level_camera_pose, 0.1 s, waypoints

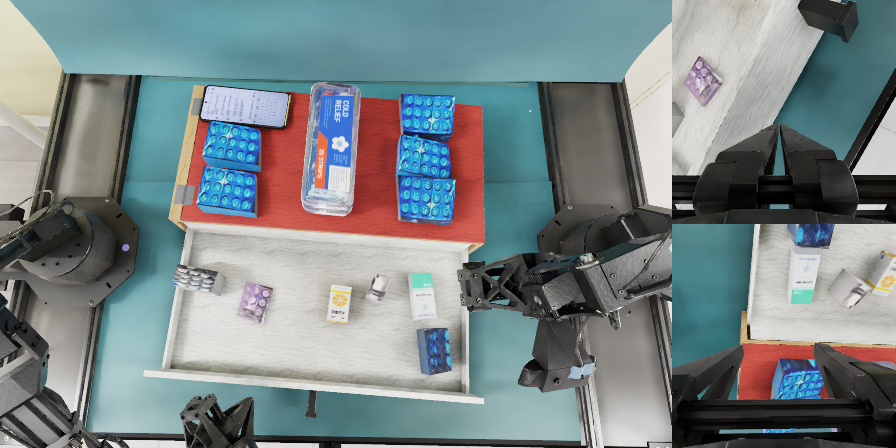R 221 616 92, -17 97 15, -98 -15 -12, 62. L -139 758 -90, 35 73 59, 43 43 -79, 0. Camera 806, 1 96 28, 100 -1 0
R555654273483597515402485488062 L465690228535573559543543421000

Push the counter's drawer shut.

R555654273482597516402484488063 L466689232535573559543543421000
